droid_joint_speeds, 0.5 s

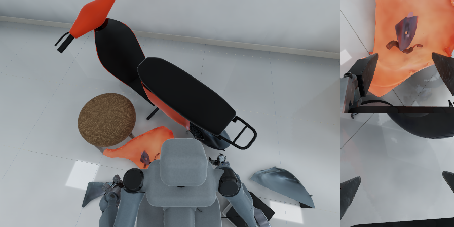R joints -105 57 29 91 23 6 -11, 281 -322 84, 76 22 -61, 27 -96 -2, 101. L joints 147 -80 -66 -124 -85 32 14, 98 346 257, 64 -22 -73, 57 -51 65, 68. Camera -104 29 1587, 47 2 -88, 0 -100 -2

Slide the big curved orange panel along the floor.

[0.00, 0.00, 0.00, 0.00, 0.00, 0.00, 0.00, 0.00, 0.25, 0.12, 0.20, 0.23, -0.98, 0.07, -0.24, 0.49]
